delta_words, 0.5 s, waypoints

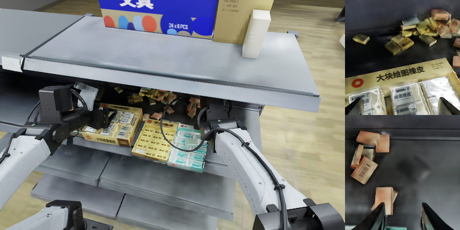R 133 482 452, 16 62 77, 98 0 -21, 36. L -232 457 470, 36 46 81, 91 0 -40, 70. Camera 557, 0 72 69, 100 0 0

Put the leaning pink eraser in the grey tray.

R right 74 up 4 near 118 tipaway 4 tipright 1 open 15 L right 163 down 10 away 35 tipnear 2 cw 2 close 21
